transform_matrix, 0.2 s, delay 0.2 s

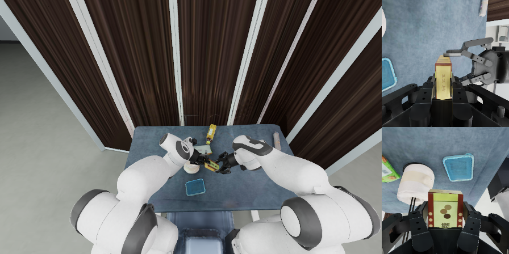R 363 -72 207, -2 71 -71, -100 -2 0, 53. L 358 -5 255, 2 -70 -71, 1 -71 70, 18. Camera -128 72 1120, 67 2 -75, 4 -100 0
right matrix: 0.019 -1.000 -0.015 0.363 -0.708 -0.024 0.706 -0.072 -0.706 -0.003 -0.708 0.207; gripper: 0.053
left matrix: 1.000 0.007 0.022 0.358 0.020 -0.713 -0.701 -0.005 0.011 0.701 -0.713 0.255; gripper: 0.018

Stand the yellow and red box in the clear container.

right matrix: 0.011 -1.000 -0.015 0.362 -0.706 -0.018 0.708 -0.073 -0.708 0.003 -0.706 0.208; gripper: 0.085
left matrix: 1.000 0.012 0.021 0.358 0.023 -0.711 -0.702 -0.005 0.007 0.703 -0.711 0.256; gripper: 0.000
